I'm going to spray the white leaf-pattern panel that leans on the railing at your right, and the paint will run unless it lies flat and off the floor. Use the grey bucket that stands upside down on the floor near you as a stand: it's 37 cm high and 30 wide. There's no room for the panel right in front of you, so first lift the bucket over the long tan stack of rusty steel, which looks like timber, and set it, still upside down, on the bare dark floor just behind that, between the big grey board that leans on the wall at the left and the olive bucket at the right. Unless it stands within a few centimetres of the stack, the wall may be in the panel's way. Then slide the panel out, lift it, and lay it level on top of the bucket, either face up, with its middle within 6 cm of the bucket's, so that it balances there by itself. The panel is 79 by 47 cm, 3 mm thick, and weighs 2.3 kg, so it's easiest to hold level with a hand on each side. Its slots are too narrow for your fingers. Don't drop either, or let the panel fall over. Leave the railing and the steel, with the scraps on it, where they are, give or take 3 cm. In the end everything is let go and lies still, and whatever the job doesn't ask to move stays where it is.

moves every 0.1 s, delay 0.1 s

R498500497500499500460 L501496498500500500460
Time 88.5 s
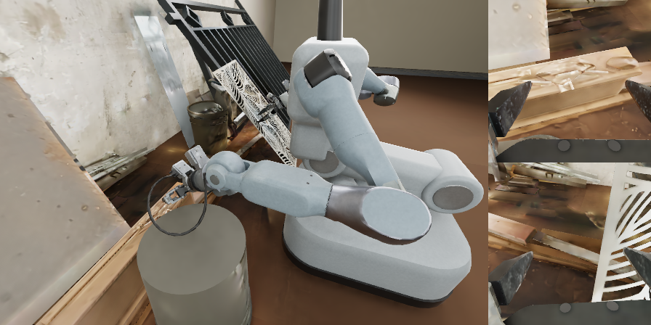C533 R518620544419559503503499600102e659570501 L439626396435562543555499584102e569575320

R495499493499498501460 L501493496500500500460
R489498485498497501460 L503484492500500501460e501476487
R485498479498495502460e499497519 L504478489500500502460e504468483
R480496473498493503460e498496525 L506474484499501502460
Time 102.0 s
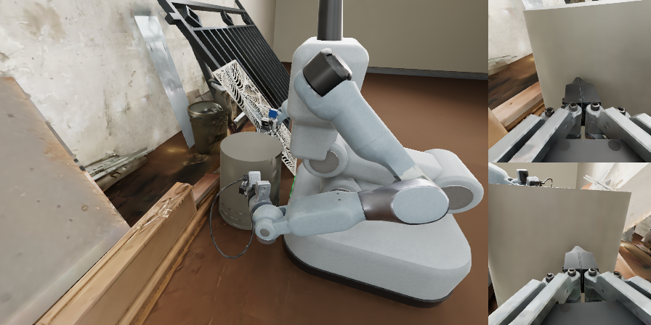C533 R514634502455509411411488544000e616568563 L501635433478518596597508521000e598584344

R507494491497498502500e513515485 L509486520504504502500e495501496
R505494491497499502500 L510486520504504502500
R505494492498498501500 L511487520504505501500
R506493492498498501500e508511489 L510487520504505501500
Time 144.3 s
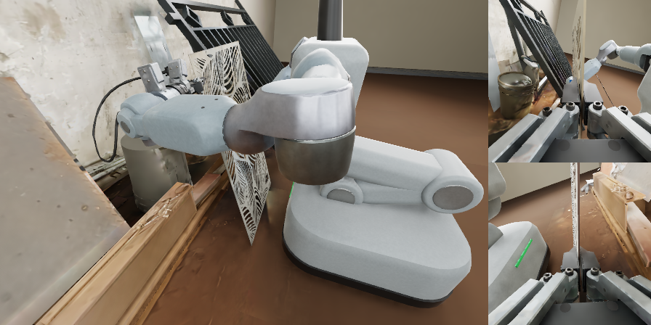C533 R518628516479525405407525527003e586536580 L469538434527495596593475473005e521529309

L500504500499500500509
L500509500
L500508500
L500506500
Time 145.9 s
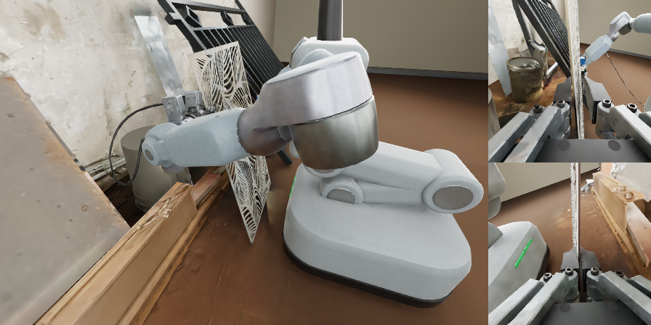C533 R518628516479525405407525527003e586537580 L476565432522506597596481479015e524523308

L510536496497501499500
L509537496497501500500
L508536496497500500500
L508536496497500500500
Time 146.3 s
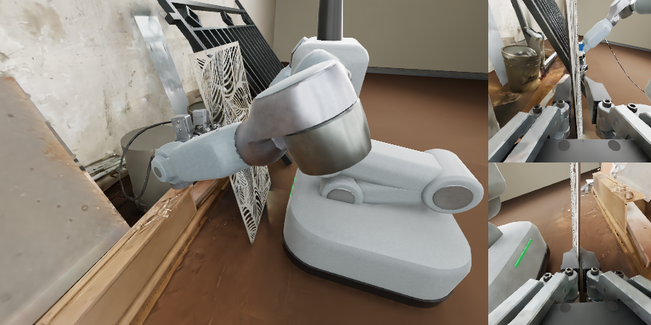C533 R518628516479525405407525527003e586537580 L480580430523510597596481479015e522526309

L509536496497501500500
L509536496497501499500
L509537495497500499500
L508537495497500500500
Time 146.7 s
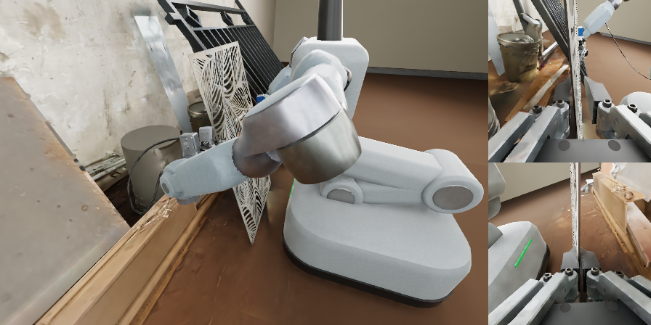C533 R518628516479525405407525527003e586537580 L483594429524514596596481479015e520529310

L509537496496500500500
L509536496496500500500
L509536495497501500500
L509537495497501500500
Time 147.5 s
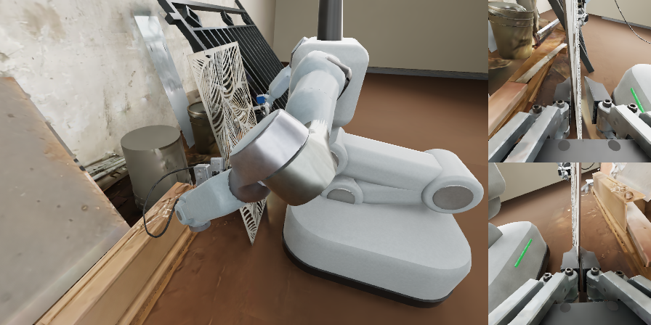C533 R518628516479525405407525527003e586537580 L490622426526523594595480478015e516540312

L504517497499501499500e503515501
L504516497499502499500
L503515497498502499500
L502512498
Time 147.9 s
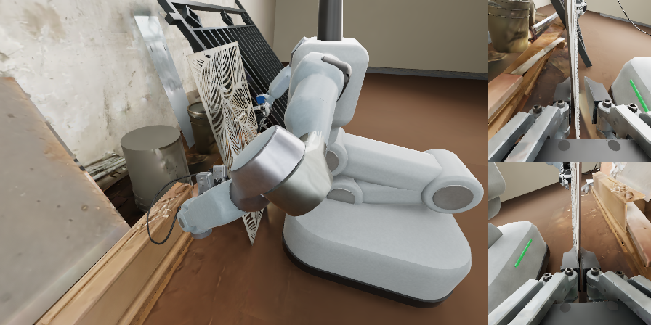C533 R518628516479525405407525527003e586537580 L492628425529524593595478477015e516545312

L501509498499501499500
L502509498
L502506499500501499500
L502506499500502499500
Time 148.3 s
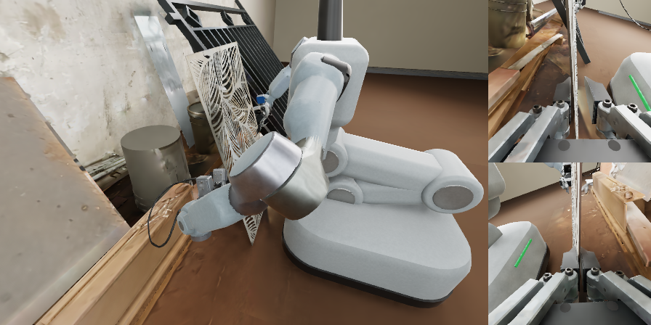C533 R518628516479525406407525527003e586537580 L492631425530525592594477476015e515548313

L502507499499503499500
L501508499499503499500
L500504499
L499502499
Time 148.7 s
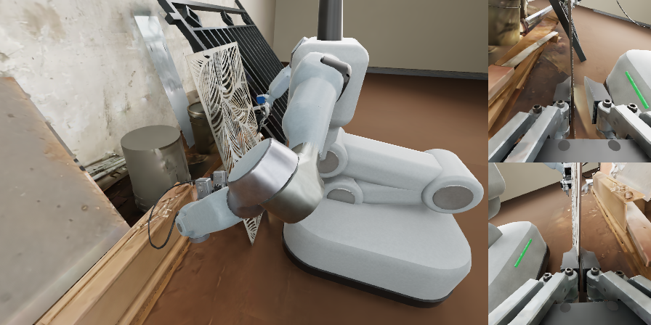C533 R518628516479525406407525527003e586537580 L493634425533525591593475473015e515550314

hold
hold
L499500499500500500485
L499500500500500500485
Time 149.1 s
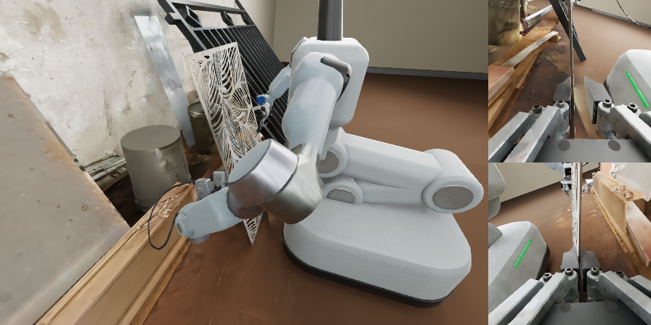C533 R518628516479525405407525527003e586537580 L493634424533525591593475473009e515551314

L500500500500500500492
hold
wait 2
R497495500499501499497 L498495500500500498497
R495491500497501498497 L497491500501499496497
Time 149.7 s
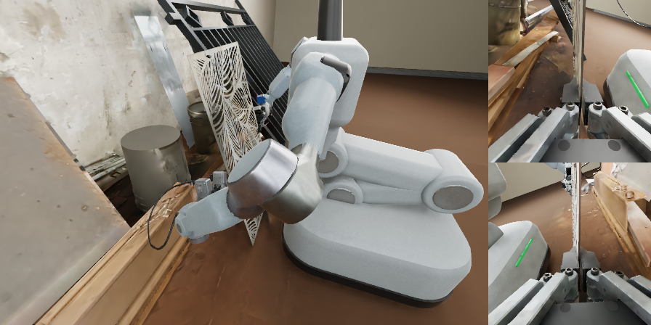C533 R518628516480525405407526527003e586536580 L493634424534525591593474473003e515551314

R489479501494502496497 L492479500503499494498
R484471502493502495497 L486468502504498491498
R478459503491504493497 L478456503505497489498
R474451503488505491497e510500499 L474447504506497487498
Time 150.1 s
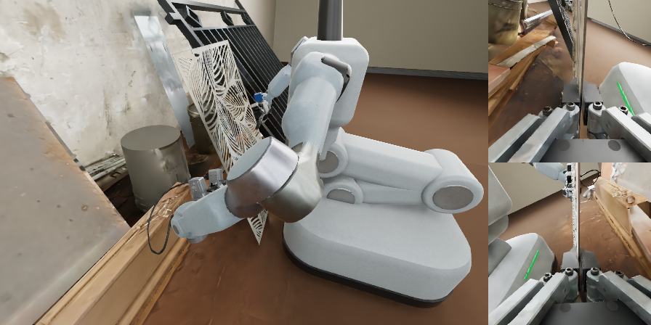C533 R514618516479517404412539526003e586536580 L490625424535518592588460474003e514549314

R472447503487506491497e512501499 L472443504507496485498
R471445503487507491497 L472441504507495485498
R470448503486507491497 L470443504507494486498
R467450503486508493497 L467446504507494487498
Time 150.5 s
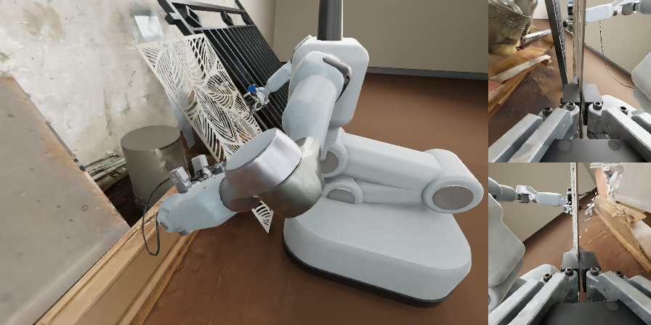C533 R504599516473503404422558524003e589535579 L480605424531503595578441477003e514547313

R464458503486509494497 L462453504508492488498
R461462503486511495497 L459458504510491488498
R462472503488510496497e497508500 L459468503509491490498
R464478503489509498497e495511500 L461474502509491493498
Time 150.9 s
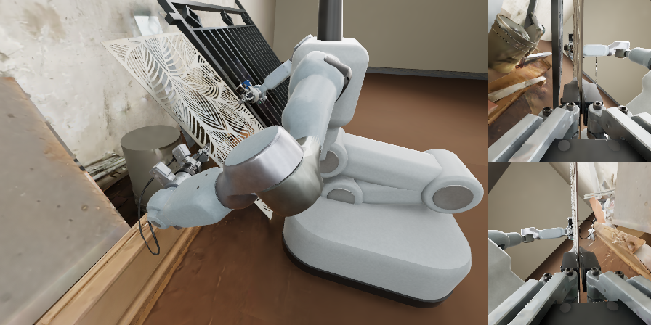C533 R491587517460491409431569523003e589535579 L468592425521491597569430479003e514547313

R470483503490508499497 L466478501508492495498e501514503
R470483503491508499497 L466478502508492495497e502515503
R467482504490509499497 L462477501509490494498
R469482503491509500497 L466479500508491495498
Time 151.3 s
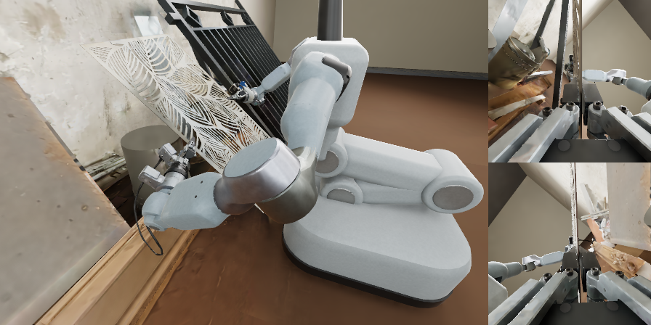C533 R476582518447479418438576521003e585539579 L452586426505480598562424481003e513552315

R471483503491509500497 L468479500507491495497
R472483503491508499497 L468479500507492495498
R475483502493507500497e498509499 L471480500507493496497
R484485502495505501497e502508499 L479482500505495498497
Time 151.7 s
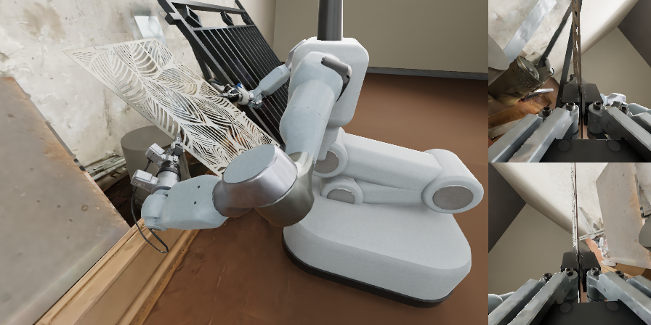C533 R465579519437474427443580521003e583541579 L441583426493473596557420482003e513555316

R487485502495504501497 L482481500504496499497
R487486502496504501497 L483481499505495499497
R487485502496503502497 L484482499505495499497e503507501
R489485502497503502497 L487484500504497500497e503507501
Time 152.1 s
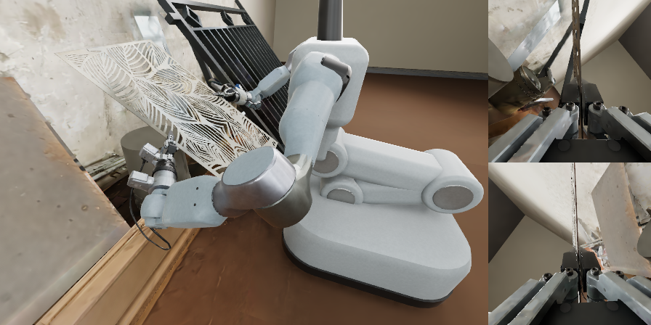C533 R461577519433471432446582519003e582543579 L436581426486471595555418483003e513556316

R490487503498503502497 L489485500504498500497
R493487501498502502497 L490485499503498500497
R493487501498502502497 L490484499503497501498
R493487501497502502497 L490483499504497501497
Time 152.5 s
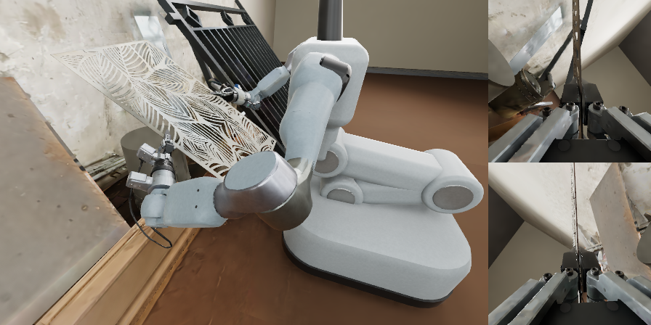C533 R458577520430471435447583520003e582543579 L433581426483471594554417484003e513558317

R492486502497502503497 L490484499504498500497
R494487502498501503497 L492485500503498501497
R496488501 L494486500502499502498
R497489501 L496486500502499502498
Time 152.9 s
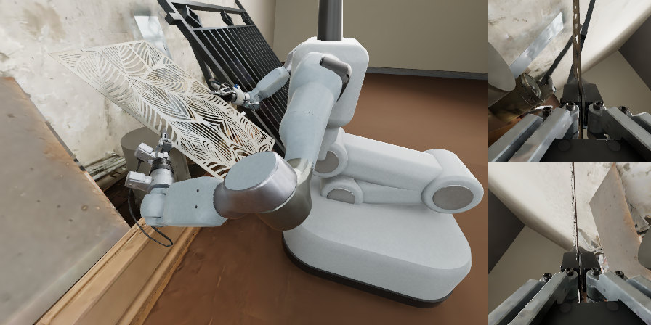C533 R457576520429469437448583519003e581544579 L432580426482470593553417483003e513558317

R498489501 L496487499503499502497
R498489501 L496487499503499501497
R498489501 L496487499
R499491501 L498490499
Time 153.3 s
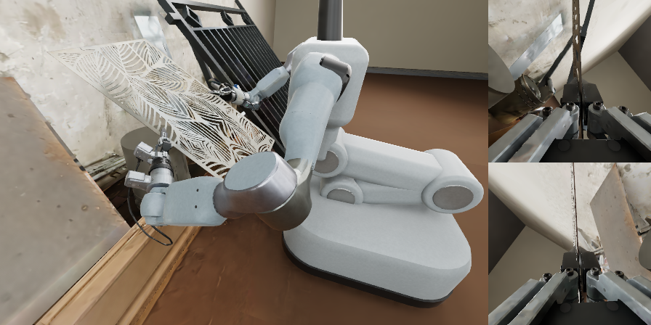C533 R456575520429468437447583518003e581544579 L431578426481468593553417483003e513558317

R499494501 L499493499
R500496501 L499495500
R500497501 L499497500
R500498501 L499498500
